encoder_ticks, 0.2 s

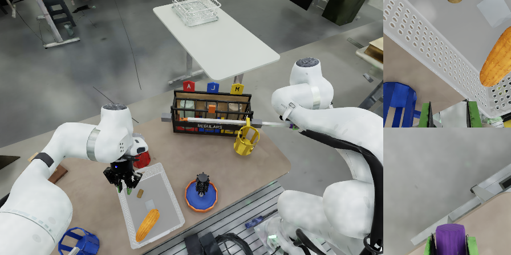R joints -43 -29 16 -142 -8 113 97, 329 -629 181, -14 -22 -97, -85 52 0, 24. L joints -13 4 -23 -108 2 89 2, 385 143 173, -30 25 -92, -62 -79 -1, 31. Camera 21 49 943, 53 -27 -80, -45 -89 0
1561,1722,2228,431,1961,3339,3150,24,1902,2095,1786,822,2073,3064,2074,31

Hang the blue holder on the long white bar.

1561,1722,2228,431,1961,3339,3150,0,1915,2086,1801,799,2089,3044,2106,31
